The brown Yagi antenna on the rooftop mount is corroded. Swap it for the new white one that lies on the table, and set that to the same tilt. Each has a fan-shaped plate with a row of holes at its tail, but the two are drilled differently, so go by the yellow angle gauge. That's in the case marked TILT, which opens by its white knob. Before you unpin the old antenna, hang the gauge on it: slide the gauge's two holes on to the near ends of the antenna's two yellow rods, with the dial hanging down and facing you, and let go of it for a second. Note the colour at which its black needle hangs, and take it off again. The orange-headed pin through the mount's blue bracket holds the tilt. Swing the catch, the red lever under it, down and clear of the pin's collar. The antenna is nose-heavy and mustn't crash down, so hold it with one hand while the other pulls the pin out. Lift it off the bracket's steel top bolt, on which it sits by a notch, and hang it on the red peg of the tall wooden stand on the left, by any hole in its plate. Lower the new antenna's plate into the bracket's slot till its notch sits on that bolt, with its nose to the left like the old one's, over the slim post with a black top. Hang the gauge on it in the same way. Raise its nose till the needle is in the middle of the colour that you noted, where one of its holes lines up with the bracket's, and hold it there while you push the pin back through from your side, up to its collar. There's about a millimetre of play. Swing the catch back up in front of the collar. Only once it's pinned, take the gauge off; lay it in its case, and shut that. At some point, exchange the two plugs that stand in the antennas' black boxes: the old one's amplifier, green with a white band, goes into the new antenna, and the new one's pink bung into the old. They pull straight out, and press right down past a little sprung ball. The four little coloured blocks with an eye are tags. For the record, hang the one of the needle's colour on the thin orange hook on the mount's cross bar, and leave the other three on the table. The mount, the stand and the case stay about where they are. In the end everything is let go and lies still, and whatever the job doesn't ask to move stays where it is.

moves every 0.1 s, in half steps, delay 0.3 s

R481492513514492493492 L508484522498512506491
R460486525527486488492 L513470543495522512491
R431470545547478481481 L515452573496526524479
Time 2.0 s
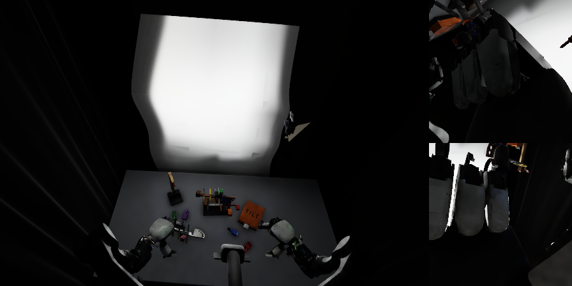C546 R567764350423564502522528407095 L465767351587547485527479594095

R416462558558474474484 L511448591494524532482
R404456561562474471475 L515442595494512534472
R404454561564476469482 L515440601495500540480
R406456561564480465475 L522434607497484544473
R408456563564482463483 L520430617500472552482
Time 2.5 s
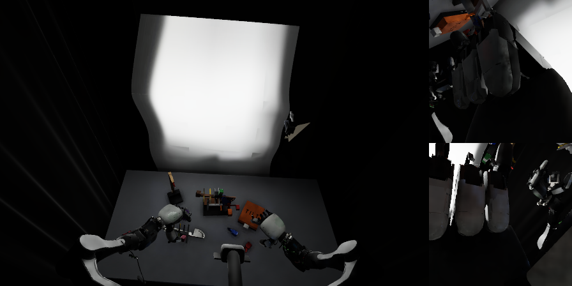C546 R557758360438577517544551426076 L472759362577555468545489589072

R410458559561484460484 L517416621504454554489
R410460555559486458491 L510398634512440561500
R411462550557488456495 L518400637521430565500
R411462548557488454500 L532408632523426565500
R415464546553490454500 L546426605524438554500
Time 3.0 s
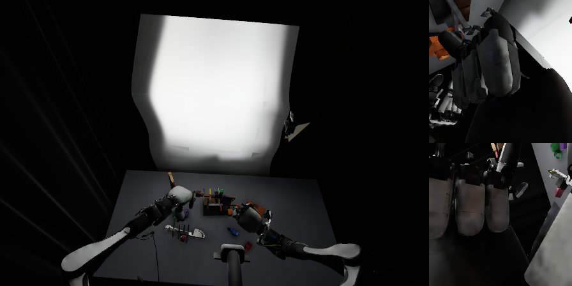C546 R537746377465574558577558473044 L476748380561574472536506593042

R419466546549492454500 L558442578521452545500
R434476533536494465500 L551462542516474527500
R449484522522494476500 L535486512507494510500
R471492508509496489500 L510498501
R486498503 L488500503
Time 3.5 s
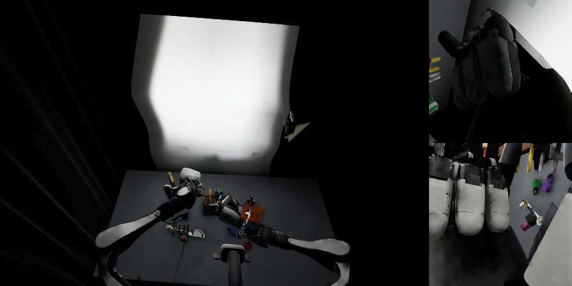C546 R522738388485552584595531497043 L481738397539592499500501600042

R496500500 L490500503
L492500503
L494500502
R496500498
hold
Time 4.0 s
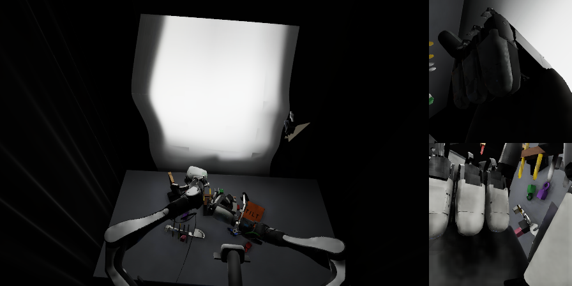C546 R517736390488548587597523501043 L485737398537593501500499600042

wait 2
R495506512 L506516500
R490514527 L512532499500498498500
R490520535 L516540499
R491520537 L516538499
R494512523500500502467 L516520499500502500467
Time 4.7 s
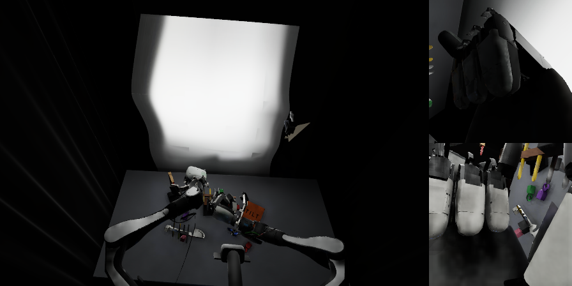C546 R517737391488548587597523501043 L484739398538593502498499600042

R497506508500500502467 L510508499500502502467
R498502500500500502478 L506500502500502500477
R498500500500500500494 L506498502502502500492
R496500498500500500495 L504498500502500500492
R498500498500500500495 L504498500500500500492
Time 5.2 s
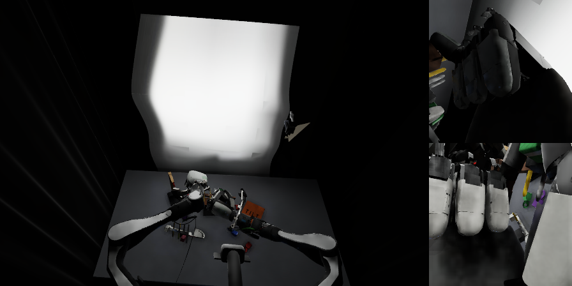C546 R516740397488547587597524501017 L486745398537593501497500600019

L504498500
L506500500
hold
hold
R502496500
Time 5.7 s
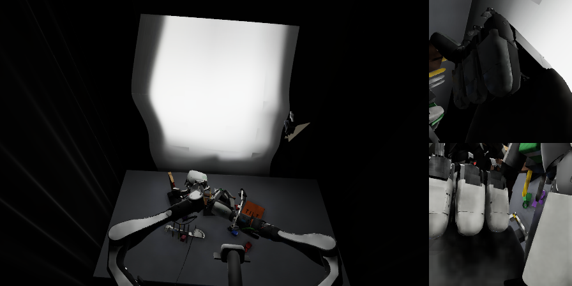C546 R516740397488547587597524500017 L486745398537593502497500600019

R504490498
R504486498
R504482498
R502480498
R502478498
R504474498
R504470498
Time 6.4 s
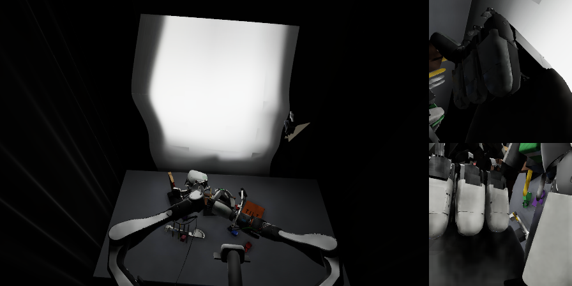C546 R516739397489549586597523499017 L486745398536593502497500600019

R504480500
R502488500
R502496500
R504498502
R504498502
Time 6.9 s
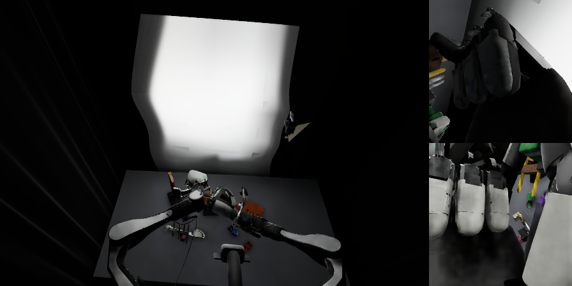C546 R516735396488548587597524501017 L486745398536593502497500600019

R504498502
hold
hold
hold
hold
R504484498496502504490 L500500500500500500524
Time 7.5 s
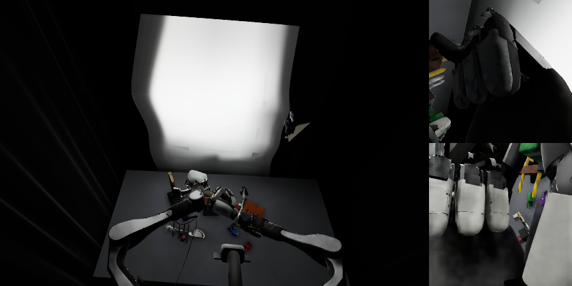C546 R517735397488547587597524501017 L486745398536593502497500600019

R508468495492502507490 L500500500500500500524
R511474483476508530490 L500500500500502500518
R514488473462514551490 L492500501500500502511
R509514457452516562490 L490500501500498502508
R504534448448516562490 L492500501500498502506
R497562436446516560490 L486476499500498500505
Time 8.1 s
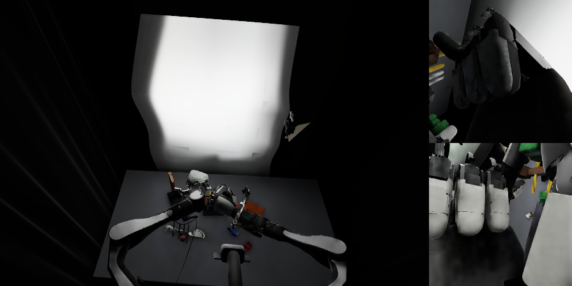C546 R518730395484555582593537493017 L487745398538593501498499600031

R491578428444516560490 L478454498500500500505
R495590424441530550490 L466456494504516500505
R498592422441540538490 L447474492506530502505
R494598410438542525490 L434510477509552509500
R489604405437540513490 L425532465511566513500
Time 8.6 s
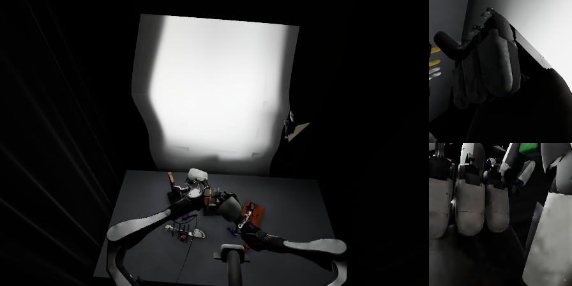C546 R520742383462573557559567455017 L486739398537593501501499600033

R486590413433536521490 L430552453511576517500
R483574425434536535490 L438554450513578517500
R493564436438540533490 L441554454515578519500
R504562446442544526490 L437554458518578521500
R505560454455532515490 L435556461519580519500
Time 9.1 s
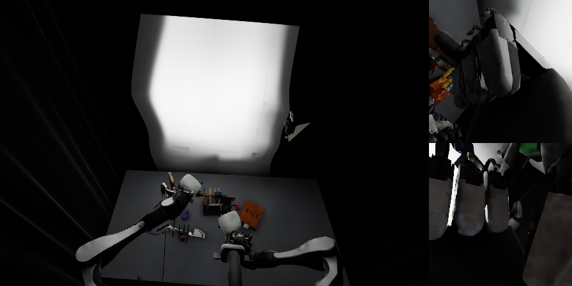C546 R521766364460588526521536409017 L473745391523597493552494585034

R503556464470518504490 L435558459515578511500
R500548478484508501490 L438554450514582505500
R497542488494504500490 L441554438514588499500
R498538494 L441558436513586489500
R498536496 L445564436513586481500
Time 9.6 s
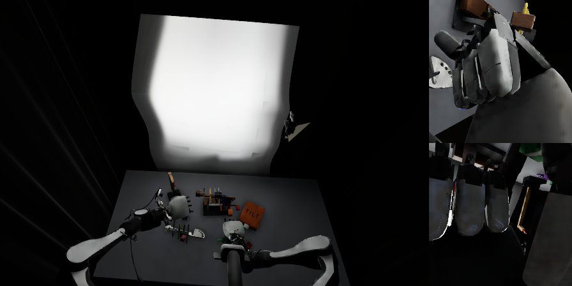C546 R522779353450587505491501400017 L461759381504600499594497533034

R498524496 L458558445509568479500
R500512498 L469550454505550480500
R500504498 L488532473499524488500
L503514492500508494500
L504504498
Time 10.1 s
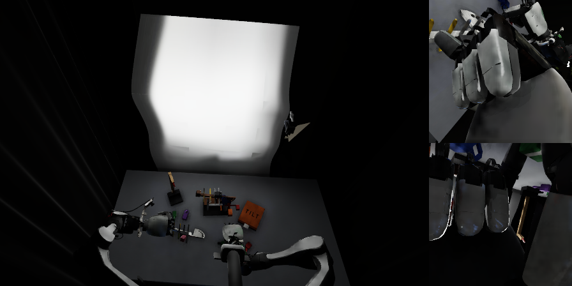C546 R522787351450587504490498401017 L446770368514599507595489471034

hold
hold
hold
hold
R500502500498498500526 L502510502
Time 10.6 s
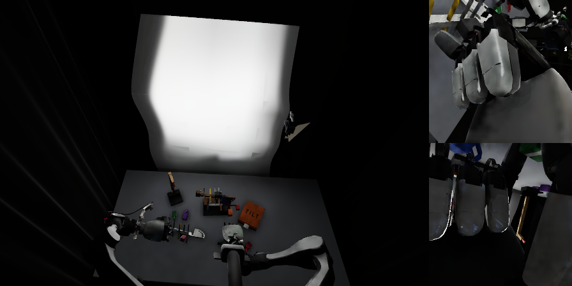C546 R522787351450587504490499401017 L448773367518598506594485468034

R500502500498498500526 L504522502
R500500502500500500520 L506532502
R502502500500500500513 L510540499
R502502500500500500509 L508536499
R502502500498500500507 L506532500
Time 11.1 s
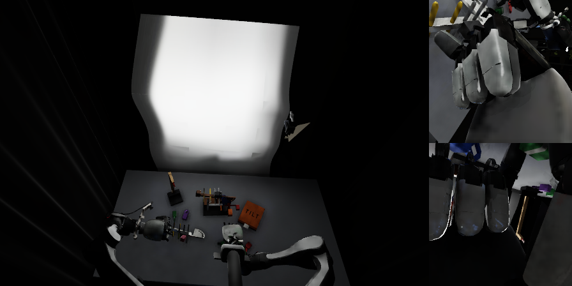C546 R522786351450587504490499400027 L447774368517598507594486468034

R512480499498500500506 L504520498500500500473
R522460498500500500506 L502510498500500500473
R516452501506490504506 L502502498498498500480
R502454502511478507505 L500502498498498500492
R475470494515454511505 L500500500500500500492
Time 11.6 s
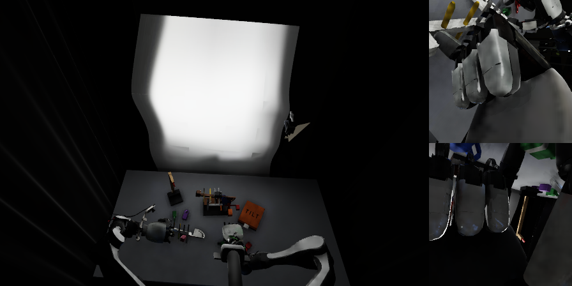C546 R523786351450587502491497400032 L449780368517598507594486468025

R457484485517434513505 L502502498500500500492
R450494478516422505505
R454500475516420497505
R450498478517422491505
R448498478519422485505
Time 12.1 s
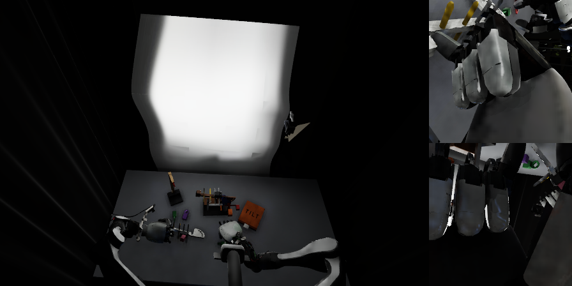C546 R516777349443582493526510404033 L449780368518598507594486468020

R438492480522424476505
R432490481526424472505
R427486483530430468505
R427486489537434461500
R421482492541444457500
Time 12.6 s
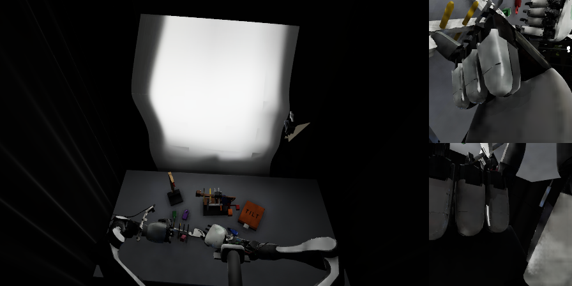C546 R504777343467591474581513443033 L449780368518598507594486468020

R415478494547450457500
R404468499567458457500
R387460492577464458500
R379458487580482472500
R378464475573496487500
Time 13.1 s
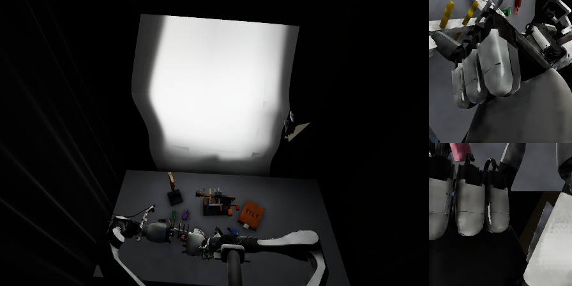C546 R491775344508600498599491485034 L449780368518598507594486468020

R411478484562514500500
R436490499555528508500
R462494503541526509500
R482500499529522508500
R489500493512510505500
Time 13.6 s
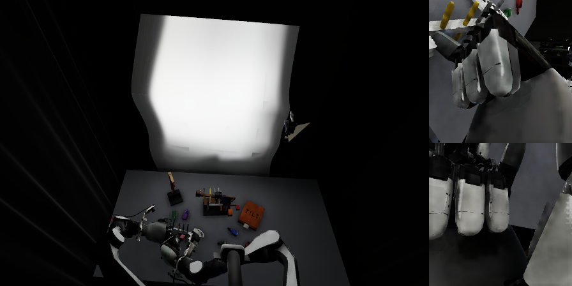C546 R471767347527579555596485476034 L448780369517598508594486469020

R492500495
R494498496
R496496498
R496496500
R496494498
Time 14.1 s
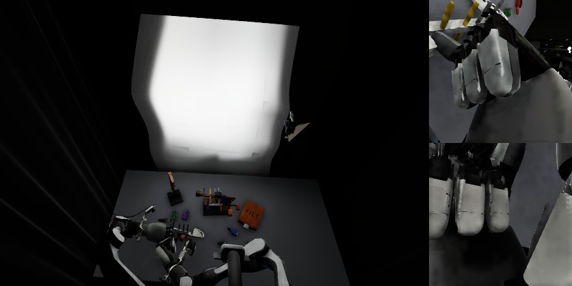C546 R468767347531570564592493462034 L448780369517598508594486468020

R498496500
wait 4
R499508508
R497516516
R504522526
R514524529
R516524525
R518526525
R520522521500504496473 L502498494
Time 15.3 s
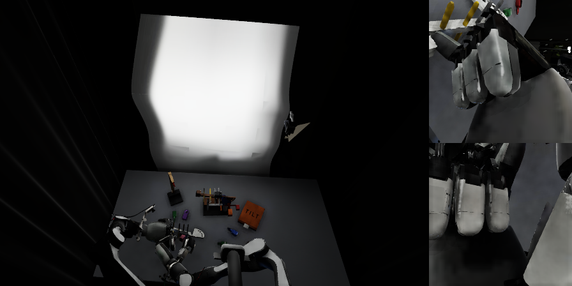C546 R467768350530570564593495463034 L448780369517598508594486469020

R519520515498506494473 L505498492
R521518513498506494481 L507498489
R513508511500504498495
R511506509
R511506509
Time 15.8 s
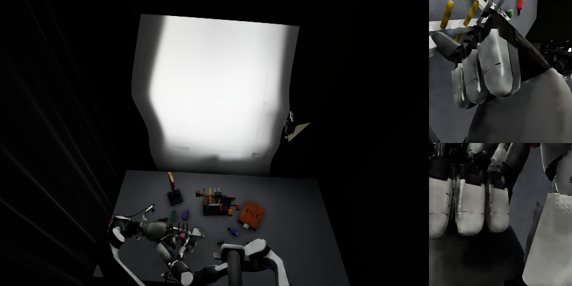C546 R468771352530570565593494464016 L448781369516598508594487469020

R511504509500502498505
R511504509
R511504509
R511504509
R511504509
R511504509
R511504509
R511506509
R511506509
R500492494
R491480481500502500500
R486474471
R482472467 L496500506
R482466469 L493502513
R480460469502500504500 L491504515504496504490
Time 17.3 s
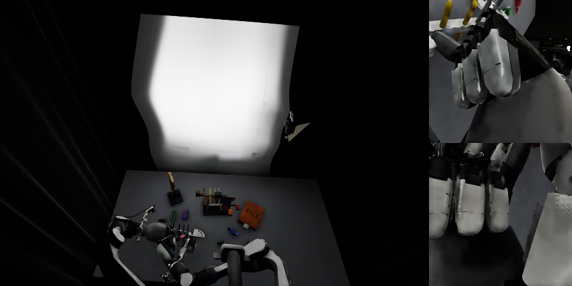C546 R468770350532571563592493462016 L449780367518598506593485468020

R502446494497510508500 L489506515502496506490
R530436520493522513500 L493502511
R562430560483540519500 L495498508
R587430588476554524500 L494500504
R596424607474560532500 L496500504502498500523
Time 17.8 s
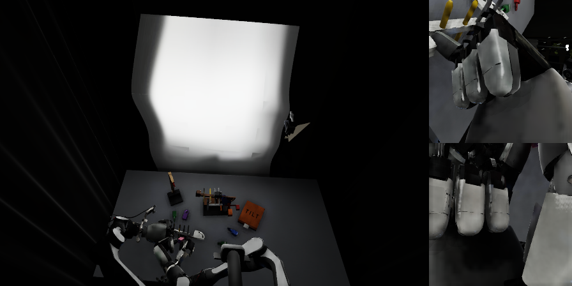C546 R468763346533574559590494458014 L449781367518598505593485467020

R598418613477562538500 L498500502500498500523
R600420611479562542500 L498498502500500500517
R602424605479564544500 L500500500500500500511
R601426599480562550500 L500500498500500500508
R597428593480560554500 L502500498500500500506
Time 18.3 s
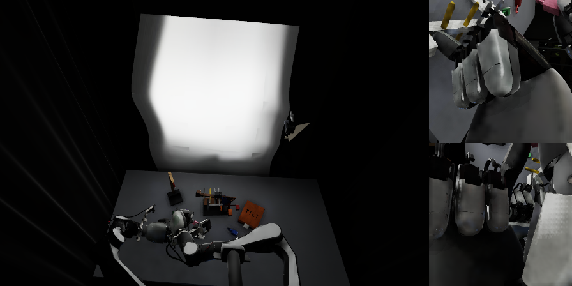C546 R486749364529593524564500423014 L449780368518598507594485468028

R593432588482556557500 L500476496500502500505
R588434584484552561500 L498454494500502498505
R582456582492544553500 L504432500490486495505
R578478581495536544500 L511420509481470491505
R561502562498524528500 L531418514469454482506
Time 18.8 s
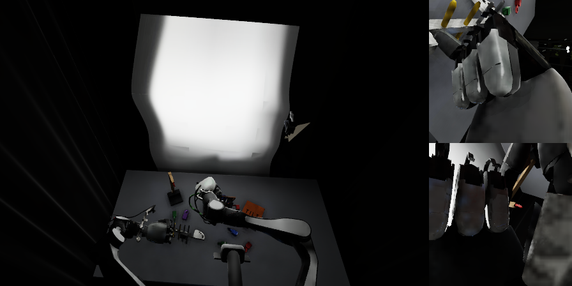C546 R505734383489599499520501402014 L449779367518598506594485468033

R545516541497516514500 L539424515460444477505
R522512521498508504500 L545428513458440473506
R502506506 L543432511456440471505
R494502498 L541434509456442469506
R492500497 L537438509456442467505
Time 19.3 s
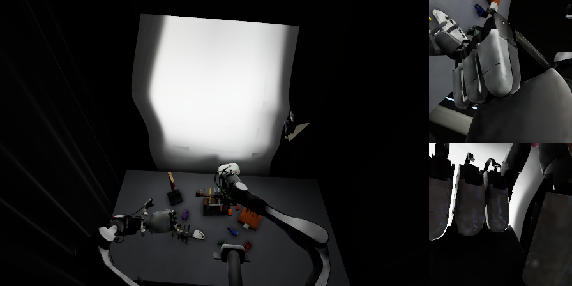C546 R520730398462592502495500400014 L456763368531594487595469505035

R494500496 L537440507453444463505
R494500496 L534444506451446461505
R494500496 L532446504451450459505
R496500498 L530448502451452457505
L528450500453456457500
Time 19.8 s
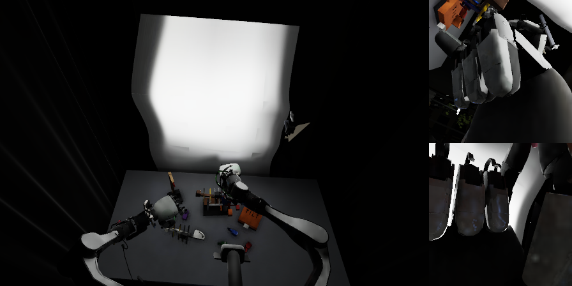C546 R520731399461592502494500400014 L466749370565572475568460561036

L528454498455460457500
L520466499466470468500
L514476497476480476500
L506488498487490487500
L502494500496498496500
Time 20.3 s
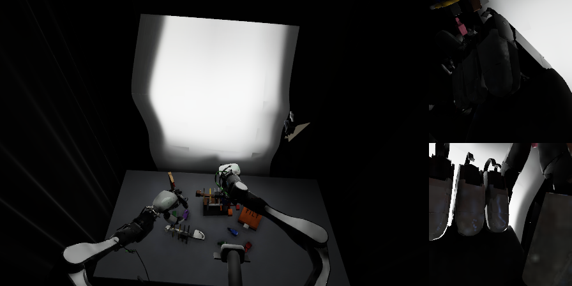C546 R520731399461592502495500400014 L473738370592535482527475593037

hold
hold
hold
hold
R494492498494496498500
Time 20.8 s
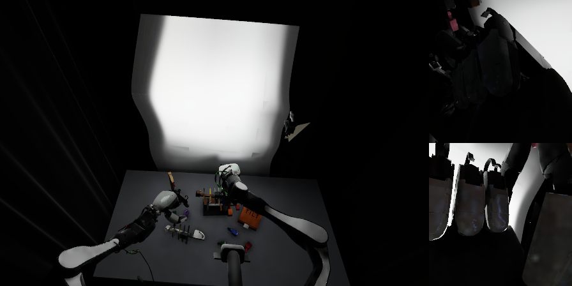C546 R520731399461592502495500400014 L475736370596525486520481596037

R488484497490492495500
R486482501494496498500
R492486505
hold
hold
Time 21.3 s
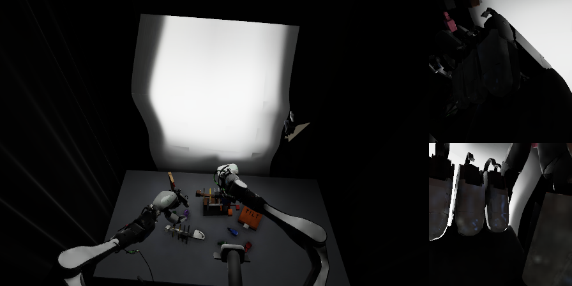C546 R518730397464593496499495400014 L475736370596526485520481596037

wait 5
R500506500
R500512498500500498500
R502518498502500496500
R500518498
R500514498502500498500
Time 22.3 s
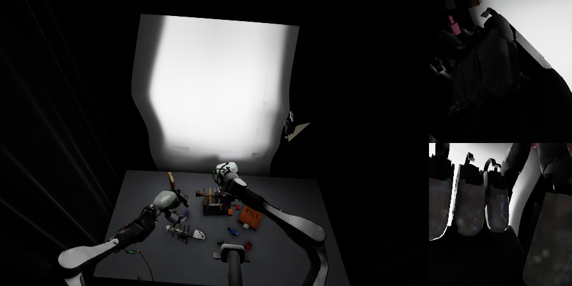C546 R517729398463593496498495400014 L475736370595526485520481596037

R498512498
R496514500
R496516500
R496512500
R496512500
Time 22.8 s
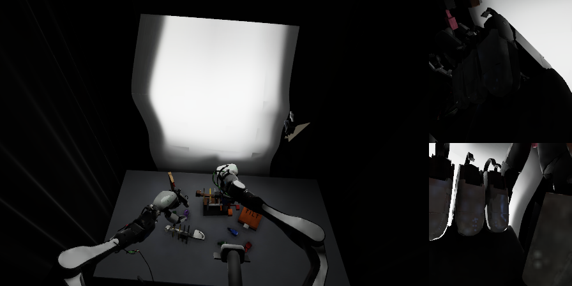C546 R518732398464593498497496400014 L475736370595526485520481596037

R496514500
R496518498500502500500
R496514498
R496516498
R494520496
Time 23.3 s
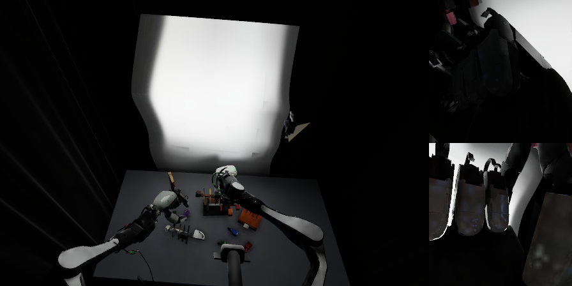C546 R517735398464593498497497400014 L475736370595526485520481596037

R494526496
R500500500500500500500
R500500500
hold
hold
